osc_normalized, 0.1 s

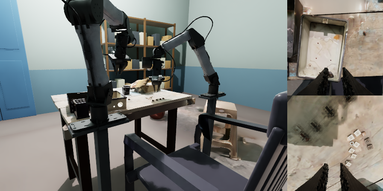R 214 -68 55, 1 1 -100, 65 76 2, 19. L 203 215 185, 36 -1 -93, -6 -100 -1, 22. Camera -519 575 245, 78 -58 -23, -59 -81 0

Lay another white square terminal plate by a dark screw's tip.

[0.036, 0.007, -0.002, -0.001, 0.000, -0.106, 0.59, 0.000, 0.000, 0.000, 0.000, 0.000, 0.000, 0.56]
